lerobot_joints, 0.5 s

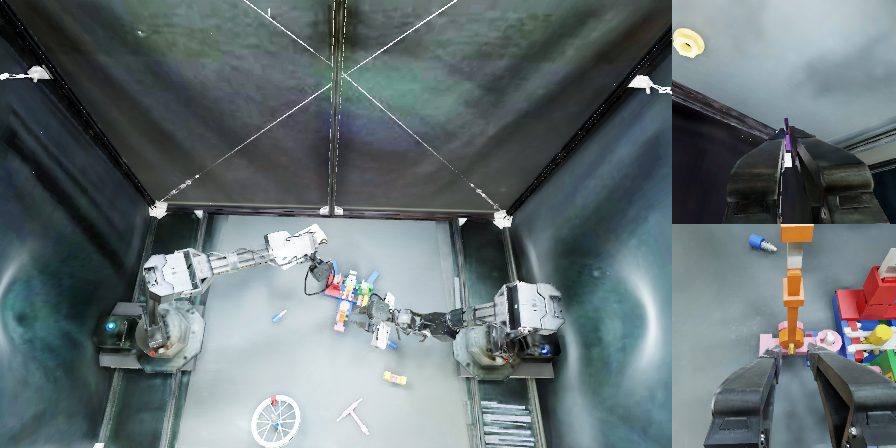R joints -5 3 60 14 -33 -7, 58 -77 79, 20 84 -50, 97 -23 0, 18. L joints 24 20 -4 23 79 63, 256 115 136, 31 24 -92, -70 71 -5, 2. Camera -202 5 1269, 43 -2 -90, 2 -100 3
{"right_j1.pos": -5.2, "right_j2.pos": 2.8, "right_j3.pos": 59.7, "right_j4.pos": 14.0, "right_j5.pos": -33.4, "right_j6.pos": -7.0, "right_grip.pos": 29, "left_j1.pos": 24.1, "left_j2.pos": 20.3, "left_j3.pos": -4.4, "left_j4.pos": 22.7, "left_j5.pos": 79.3, "left_j6.pos": 62.7, "left_grip.pos": 3}

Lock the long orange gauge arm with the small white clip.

{"right_j1.pos": -5.4, "right_j2.pos": -3.0, "right_j3.pos": 60.0, "right_j4.pos": 15.5, "right_j5.pos": -27.2, "right_j6.pos": -7.7, "right_grip.pos": 31, "left_j1.pos": 10.8, "left_j2.pos": 15.5, "left_j3.pos": -3.7, "left_j4.pos": 27.9, "left_j5.pos": 88.0, "left_j6.pos": 52.5, "left_grip.pos": 0}
